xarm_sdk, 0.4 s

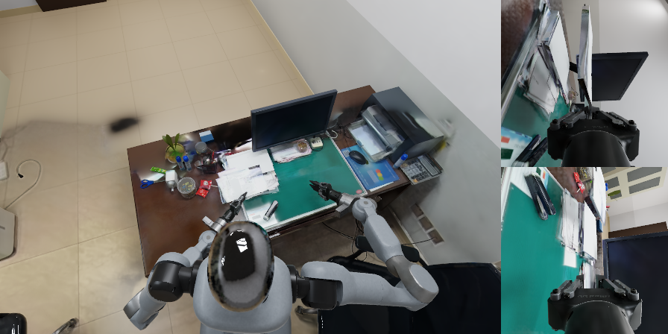R 527 -304 171, 63 66 -40, 40 17 90, 22. L 453 28 168, 86 -50 -3, 4 1 100, 6. Camera -110 -22 1357, 52 2 -86, 5 -100 0
right.set_servo_cartesian([526.6, -303.9, 170.8, 113.9, -9.0, 132.2])
right.set_gripper_position(182)
left.set_servo_cartesian([453.0, 28.0, 168.2, 91.6, 1.9, 59.9])
left.set_gripper_position(46)

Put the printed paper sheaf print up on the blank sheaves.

right.set_servo_cartesian([526.7, -303.9, 170.8, 113.9, -9.0, 132.3])
right.set_gripper_position(184)
left.set_servo_cartesian([481.8, -15.3, 169.2, 91.4, 2.2, 60.3])
left.set_gripper_position(0)
